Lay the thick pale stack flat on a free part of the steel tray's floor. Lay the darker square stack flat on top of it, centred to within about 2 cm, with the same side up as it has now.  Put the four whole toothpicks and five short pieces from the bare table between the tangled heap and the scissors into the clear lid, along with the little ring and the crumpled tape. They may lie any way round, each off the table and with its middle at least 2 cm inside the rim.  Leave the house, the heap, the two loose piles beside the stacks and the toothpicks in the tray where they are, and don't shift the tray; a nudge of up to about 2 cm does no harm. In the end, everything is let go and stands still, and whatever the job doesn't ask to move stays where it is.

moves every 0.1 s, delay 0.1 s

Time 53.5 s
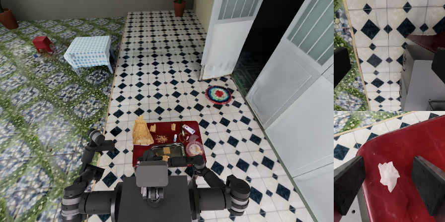C552 R438807356440578518529500596048e551736332 L381781365501600497600499505086e364751322

R500502500
hold
hold
hold
R500500500500500500462
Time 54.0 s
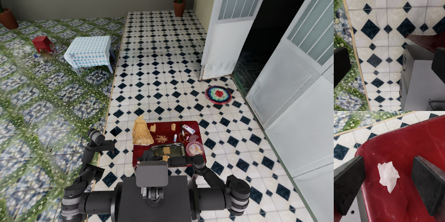C552 R438807356440578518529500596048e551735332 L381781365501600497600499505086e364751322

R500500500500500500462
R500500500500500500484
R500500500500500500491
R500500500500500500491
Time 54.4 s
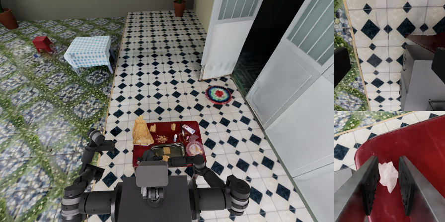C552 R438807356440578518529500596019e551735332 L381781365501600497600499505086e364751322

R500500500500500500491
R500494500
R500489500
R499487500
R500487500
R500492500
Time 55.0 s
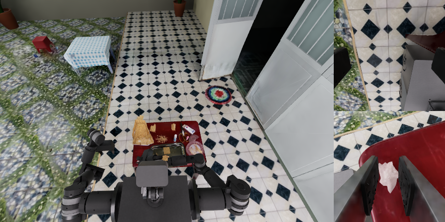C552 R438803356440578518529500596019e551734333 L381781365501600497600499505086e364751322

R500498500
hold
hold
R505495501500501500504
R510490502500503500500
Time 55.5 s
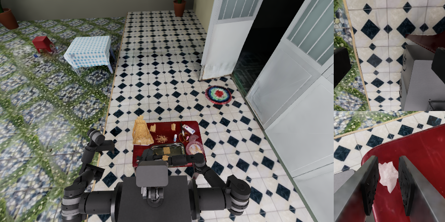C552 R439802356440578518529500596019e552733334 L381781365501600497600499505086e364751322

R524483506501506500500
R535477508501509500500
R548476512500512499500e539517502
R557477513500514499500e542523497
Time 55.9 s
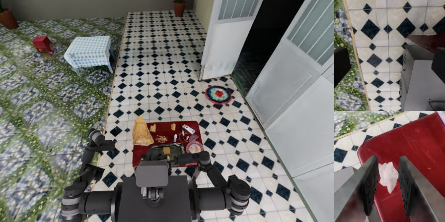C552 R450794358442578525540500592019e562734337 L381781365501600497600499505086e364751322

R562483513499515499500
R562487513500515499500
R563491513500515499500e540519488
R564493513500515500500e539521483
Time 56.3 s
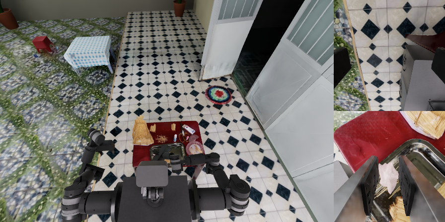C552 R475786364450579536559500581019e580740336 L381781365501600497600499505086e364751322

R564497512499516500500
R565500513499516499500
R565503513500516499500
R564505512500516499500e536514474
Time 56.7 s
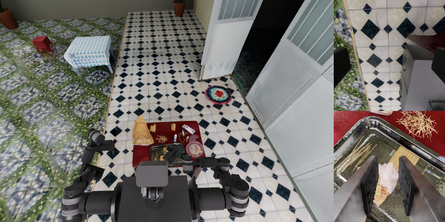C552 R506785370461579547578500563019e599747328 L381781365501600497600499505086e364751322

R564509511499515499500e534515469
R564513511499516500500
R562517511499516500500
R561521511499515499500
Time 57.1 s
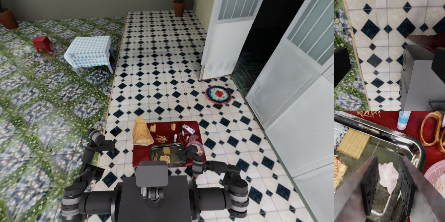C552 R529789375472580553589500546019e612751318 L381781365501600497600499505086e364751322

R555525510499513499500e526507465
R549528508500511500500e520508465
R533524504500508500500
R522520503499506499500
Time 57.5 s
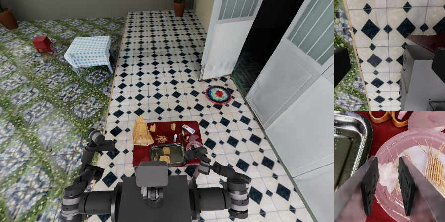C552 R552801379484581557596500528019e622753305 L381781365501600497600499505086e364751322

R510514502
R504511500
R500505500e498505493
Re498505495
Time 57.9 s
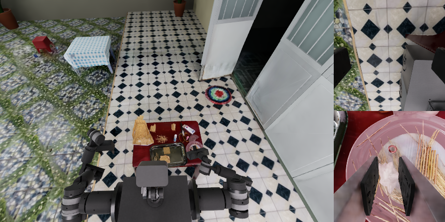C552 R555805380485581557597500526019e624753302 L381781365501600497600499505086e364751322

hold
hold
hold
R500500500500500500514
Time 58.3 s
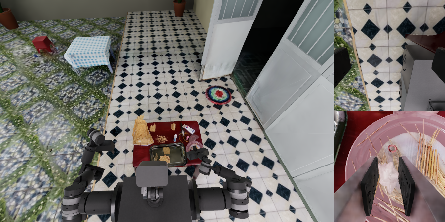C552 R554805380485581557597500525019e623754301 L381781365501600497600499505086e364751322

R500500500500500500510
hold
hold
hold
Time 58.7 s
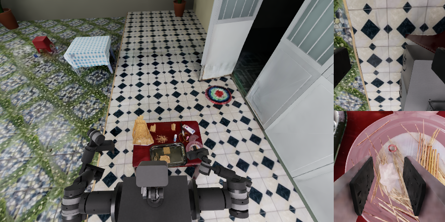C552 R554805380485581557597500525029e623754302 L381781365501600497600499505086e364751322

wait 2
R500493500
R500486500
R503474494497501500500
R505464487493502499500
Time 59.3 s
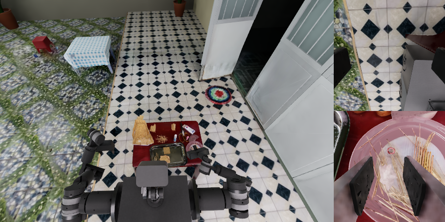C552 R555801379486581556597500525029e622754303 L381781365501600497600499505086e364751322

R508464479488503497500e485498524
R511467473484504497500e479499528
R507477478488504498500
R504485487493502499500
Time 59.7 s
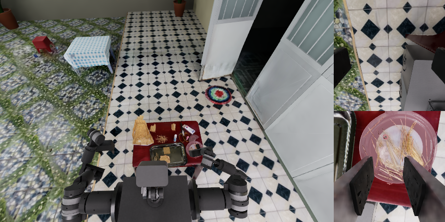C552 R559786370492591540598500519029e617752313 L381781365501600497600499505086e364751322

R502493494497501499500
R500498499
hold
hold
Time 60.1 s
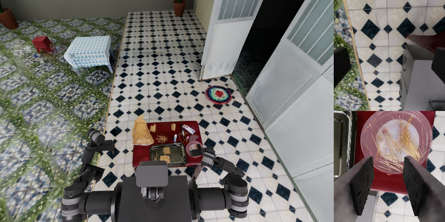C552 R560784368493592538598500518029e615751316 L381781365501600497600499505086e364751322

hold
hold
hold
hold
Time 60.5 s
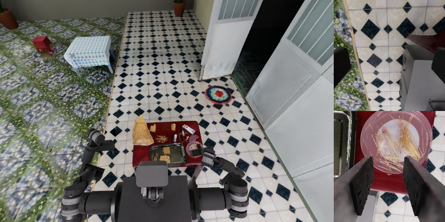C552 R560784368493592538598500518029e615751316 L381781365501600497600499505086e364751322

hold
hold
hold
hold
